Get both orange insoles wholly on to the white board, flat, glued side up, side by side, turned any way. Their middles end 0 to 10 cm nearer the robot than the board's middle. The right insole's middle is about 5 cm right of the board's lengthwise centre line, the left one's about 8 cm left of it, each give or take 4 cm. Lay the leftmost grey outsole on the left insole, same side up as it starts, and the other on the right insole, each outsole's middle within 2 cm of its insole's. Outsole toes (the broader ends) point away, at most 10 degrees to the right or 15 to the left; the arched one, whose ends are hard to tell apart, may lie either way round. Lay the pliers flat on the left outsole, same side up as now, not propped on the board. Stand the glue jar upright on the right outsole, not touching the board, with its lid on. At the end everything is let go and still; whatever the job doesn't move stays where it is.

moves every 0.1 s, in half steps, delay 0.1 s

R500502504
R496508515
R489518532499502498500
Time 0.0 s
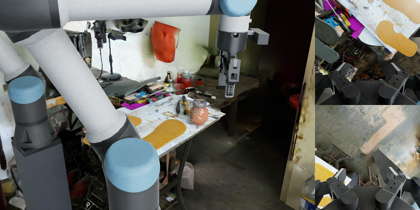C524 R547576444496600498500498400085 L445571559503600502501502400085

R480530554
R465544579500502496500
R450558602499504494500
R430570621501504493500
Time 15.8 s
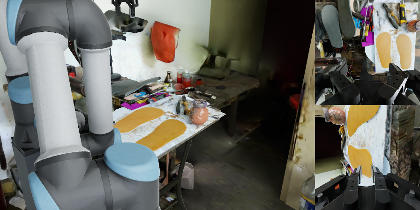C524 R457637509555547569467588466022 L468544575500600501570500429085

R497484499488492503500 L506494504
R497484499490492503500 L506494504500496500500
R498486501491494504500 L505496502
R498488501493494504500 L504496503500496500500
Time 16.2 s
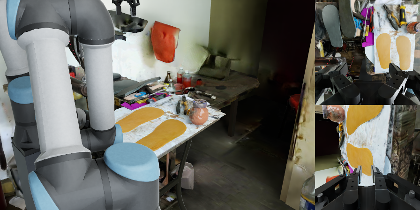C524 R457635509552551569467586461022 L469544575500600501571500430085

R498488501493494504500 L504496503
R500490500493494504500 L504496503498496501500
R500488500492494502500 L504496503
R500488500492494502500 L504496503498496501500
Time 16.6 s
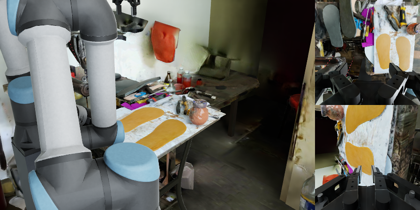C524 R457634509549554568467584458022 L470543576500600500572500431085

R500488500492494502500 L504496503
R498488501493494504500 L504496503500496500500
R498490501493494504500 L505496502
R498490501493494504500 L504496500
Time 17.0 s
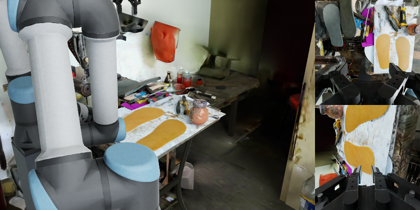C524 R457633509547556568467583454022 L470543576500600500573500432085

R500490500495494503500 L504496500500496500500
R500490500496496502500 L503498501
R500492500
R500494500
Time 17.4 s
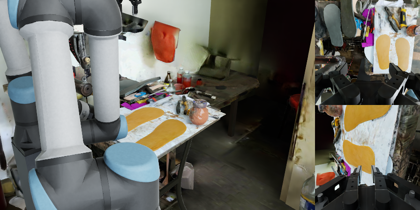C524 R457632509545558567467581452022 L470542576500600500574500433085

R500496500
R500496500
hold
hold
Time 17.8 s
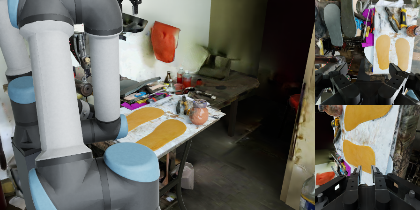C524 R457632509545559567467581452022 L470542576500600500575500433085

hold
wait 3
R514504502497502499500
R553510508494504501500
R608520512488510503500
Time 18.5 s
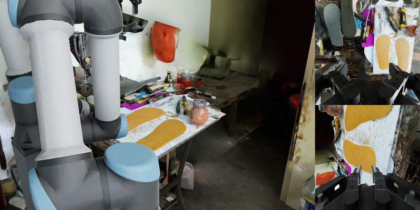C524 R458632509545559567467581451022 L470542576500600500575500433085

R666528512484514508500
R714532504481520511500
R739534492482522513500
R739530479485522514500
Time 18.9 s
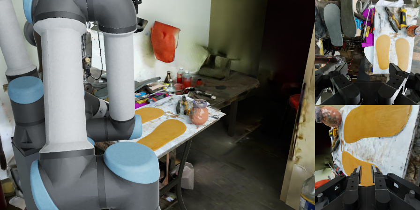C524 R478636510547565559461576448022 L470542576500600500575500433085

R715524471489518514500
R668516469492514511500
R611508477497508508500
R564504484498506505500
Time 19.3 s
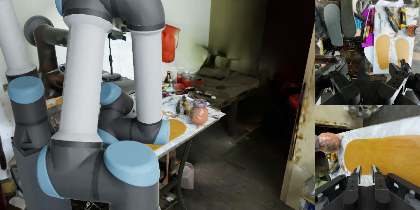C524 R502638507548570553453571447022 L470542576500600500575500433085

R533500490
R516500497
R506500499
hold
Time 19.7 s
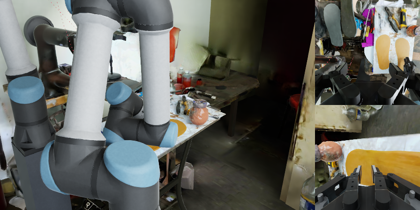C524 R506639506548571552452570448022 L470542576500600500575500433085

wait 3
R500508500503502501500
R498518501504506505500
R498522501504506505500
R498526501504506505500
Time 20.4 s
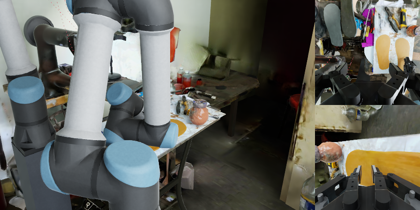C524 R507640506548571552450570449022 L470542576500600500575500433085

R498522501
R498518501
R498512501
R498508501
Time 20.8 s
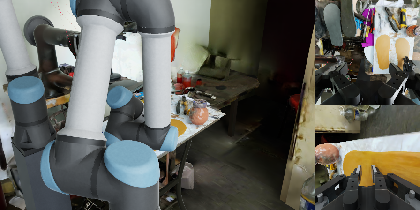C524 R507642506548571552449570451022 L470542576500600500575500433085

R496504511
R492502520
R488502530
R484500535
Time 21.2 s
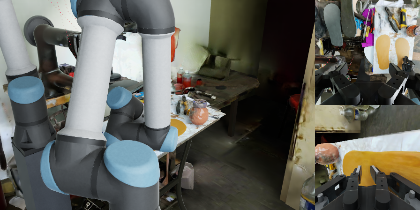C524 R506642507548571552448571451022 L470542576500600500575500433085

R484500539
R482500540
R482500540
R482500540
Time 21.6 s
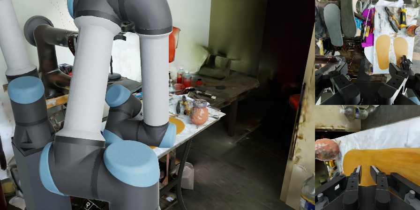C524 R504642512548571552448571451022 L470542576500600500575500433085

R486500531
R490500520
R495502512
R496490506
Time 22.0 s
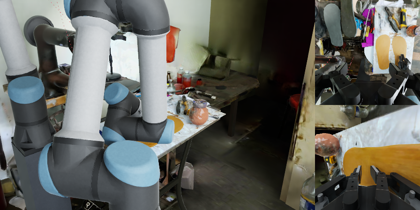C524 R503642515548571552448571451022 L470542576500600500575500433085

R497478504
R498474501
R498472501492486502514
R496474502483472506514
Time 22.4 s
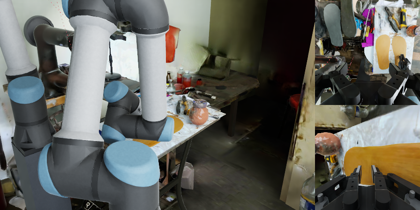C524 R503640516547571552449570451022 L470542576500600500575500433085

R496476502475460508514
R494476501469450510514
R496476500466446512500
R495476498466444512500
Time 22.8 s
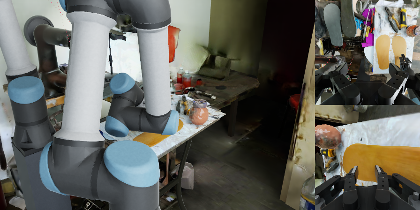C524 R502637516536578551456562435036 L470542576500600500575500433085

R495476498464442513500
R496476500466442512500
R496476500466442512500
R496474500466442512500
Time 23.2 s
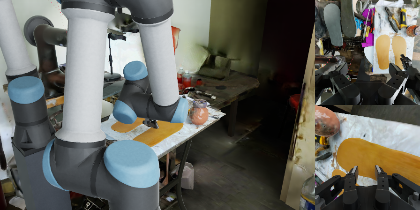C524 R501635516520587545471549418036 L470542576500600500575500433085

R496474500464442513500
R496474500464442513500
R496478500474456511500
R498484501484470508500
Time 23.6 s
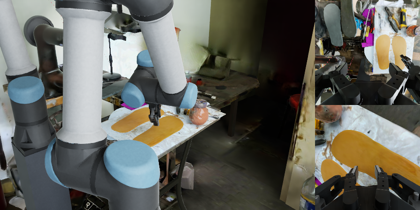C524 R501633516506594534490535407036 L470542576500600500575500433085

R498488501491484504500
R500492500496492502500
R501494502
R501496502
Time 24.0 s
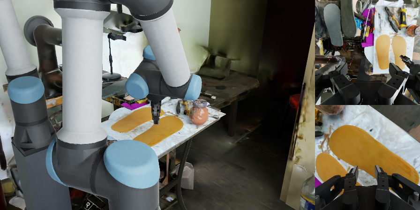C524 R500632516501595531496531405036 L470542576500600500575500433085

R501496502
hold
hold
hold
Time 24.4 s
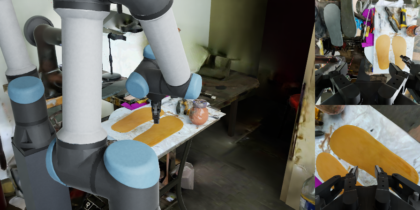C524 R501631516501595531496531405036 L470542576500600500575500433085

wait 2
R501500506500498500500
R499498530501492502500
R499494565503482505500
R495490607506470508500
R489488650507458510500
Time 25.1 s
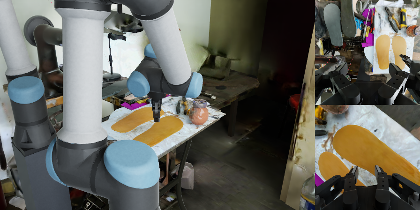C524 R501630521499595532500532405036 L470542576500600500575500433085

R483486689511446513500
R476486719513436514500
R469488742519428515500
R462490755523424515500
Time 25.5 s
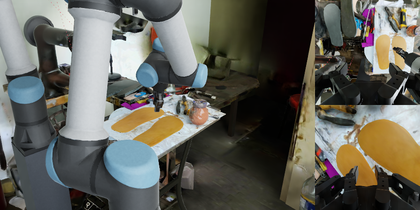C524 R499628545487593535519537409036 L470542576500600500575500433085

R455494758526420516500
R448498753530420516500
R442504740533422517500
R437508722535426516500
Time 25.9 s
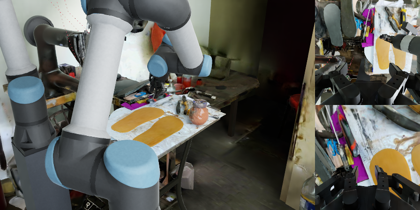C524 R495627572471588538541547422036 L470542576500600500575500433085

R437512698534432515500
R438514673531438514500
R443514644529446513500
R450514611525456510500
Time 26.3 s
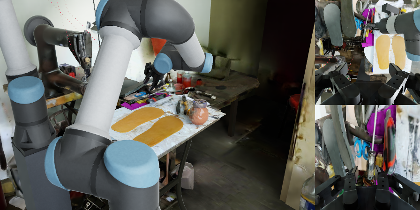C524 R488627600453579539559561447036 L470542576500600500575500433085

R461514579517468507500
R473512549512480505500
R482510527506488504500
R488510512503494501500
